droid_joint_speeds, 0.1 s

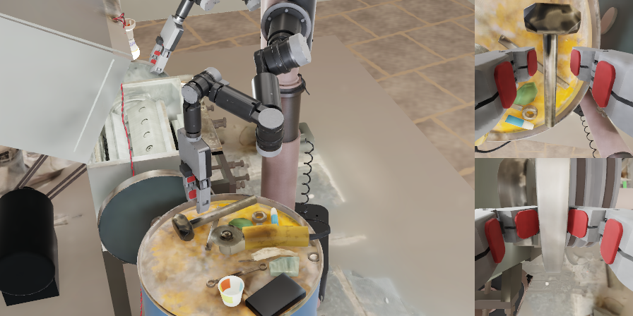R joints -55 69 -148 83 25 -62 -150, 614 -305 50, 47 18 -86, 35 -94 0, 15. L joints -62 -20 61 -126 -76 99 -63, 238 606 99, 0 -1 -100, 58 -82 0, 55. Torso joints 207. Base. Head 14 58. Camera -64 1996 1378, 10 -79 -61, -99 -12 0

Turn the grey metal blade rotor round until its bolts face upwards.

[0.28, 0.21, 0.01, -0.40, 0.22, -0.02, -0.18, 0.87, 0.00, 0.00, 0.00, 0.00, 0.00, 0.00, 0.00, 0.48, 0.000, 0.000, 0.000, 0.00, 0.00, 0.00]
